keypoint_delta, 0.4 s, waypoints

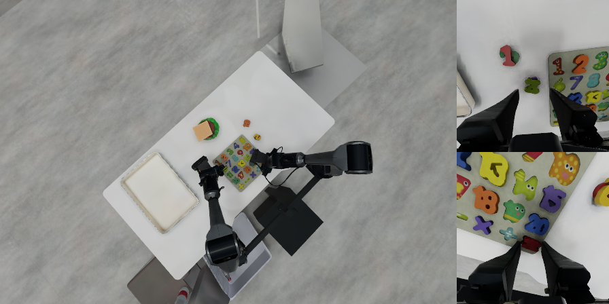R 197 917 52, -1 100 1, 41 0 91, 35. L -76 895 -12, 0 100 -1, 77 0 64, 56. Camera 943, 0 99 12, 100 0 0

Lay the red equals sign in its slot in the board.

R500504497502500506499500497 L504516494498500484498500520
